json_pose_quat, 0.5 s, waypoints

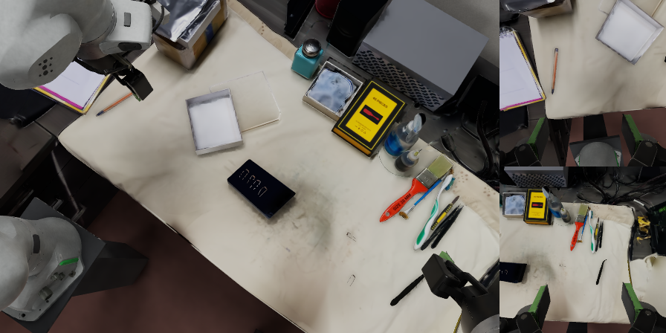R 352 -358 388, 47 0 -88, 1 -100 0, 87. L 368 270 243, 0 0 -100, -18 -98 0, 87. Camera 212 -93 997, 18 11 -98, 52 -85 0
{"right": {"position": [0.352, -0.358, 0.388], "rotation": [0.001, 0.970, 0.004, 0.245], "gripper": 0.087}, "left": {"position": [0.368, 0.270, 0.243], "rotation": [0.001, -0.996, 0.092, 0.000], "gripper": 0.087}}

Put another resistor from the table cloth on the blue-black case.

{"right": {"position": [0.378, -0.333, 0.233], "rotation": [0.000, 0.991, -0.011, 0.136]}, "left": {"position": [0.371, 0.269, 0.242], "rotation": [0.000, -0.996, 0.091, 0.002], "gripper": 0.088}}
